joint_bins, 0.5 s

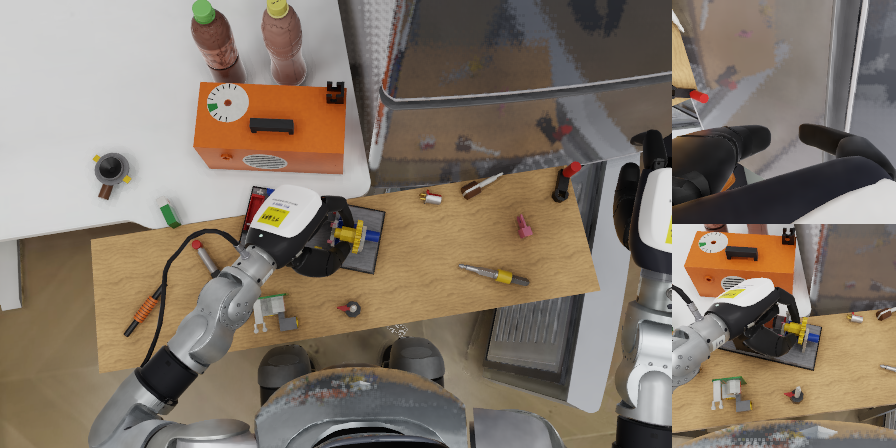R joints 41 -51 -37 -26 -38 2 -14, 317 -361 282, 80 -5 -60, 60 2 80, 24, tips -19 103 187, -19 140 195, -18 100 111, -38 101 107, -57 106 101. L joints 0 47 -35 -27 19 15 -9, 268 -3 98, -9 -76 -64, 97 -22 12, 21, tips 10 103 188, 12 140 194, 12 102 112, 31 108 109, 49 113 101. Camera 117 22 891, 21 -1 -98, -5 -100 0

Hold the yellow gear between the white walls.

128 128 128 128 128 128 128 76 128 128 128 128 128 128 128 128 128 128 128 128 128 128 128 129 127 126 134 129 123 131 0 128 128 128 128 128 128 128 128 128 128 128 128 128 128 128
